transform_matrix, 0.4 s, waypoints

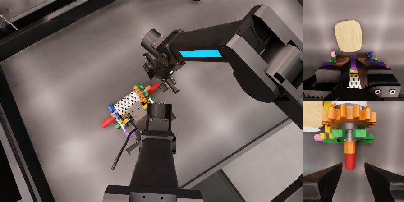R 461 -106 72, 1 27 -96, 100 3 2, 41. L 331 16 116, 24 2 -97, 0 100 2, 10. Camera 298 22 767, 16 -11 -98, -58 -81 -1
right matrix: -0.032 0.999 0.015 0.461 0.963 0.027 0.268 -0.106 0.268 0.023 -0.963 0.072; gripper: 0.041
left matrix: -0.971 0.000 0.237 0.331 0.004 1.000 0.018 0.016 -0.237 0.018 -0.971 0.116; gripper: 0.010

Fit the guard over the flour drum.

right matrix: -0.024 1.000 -0.006 0.454 0.963 0.025 0.267 -0.106 0.267 0.000 -0.964 0.067
left matrix: -0.964 -0.015 0.264 0.339 -0.013 1.000 0.011 0.013 -0.265 0.008 -0.964 0.101; gripper: 0.000
